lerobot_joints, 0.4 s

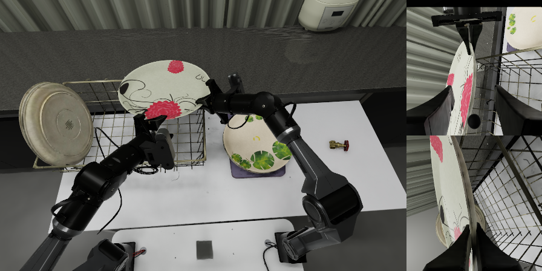R joints 23 97 -95 43 48 50, 409 -8 325, 47 73 -50, -42 -32 -85, 3. L joints -35 64 -70 4 35 61, 295 92 369, 77 -49 -41, -53 -14 -84, 52. Camera 4 5 865, 47 -3 -88, -6 -100 0
{"right_j1.pos": 22.8, "right_j2.pos": 97.3, "right_j3.pos": -95.3, "right_j4.pos": 43.1, "right_j5.pos": 47.5, "right_j6.pos": 49.5, "right_grip.pos": 3, "left_j1.pos": -35.4, "left_j2.pos": 64.5, "left_j3.pos": -70.2, "left_j4.pos": 4.5, "left_j5.pos": 34.9, "left_j6.pos": 60.7, "left_grip.pos": 52}

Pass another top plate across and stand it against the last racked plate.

{"right_j1.pos": 22.8, "right_j2.pos": 97.1, "right_j3.pos": -95.3, "right_j4.pos": 42.9, "right_j5.pos": 47.0, "right_j6.pos": 49.5, "right_grip.pos": 0, "left_j1.pos": -35.4, "left_j2.pos": 64.5, "left_j3.pos": -70.2, "left_j4.pos": 5.2, "left_j5.pos": 34.2, "left_j6.pos": 60.4, "left_grip.pos": 53}
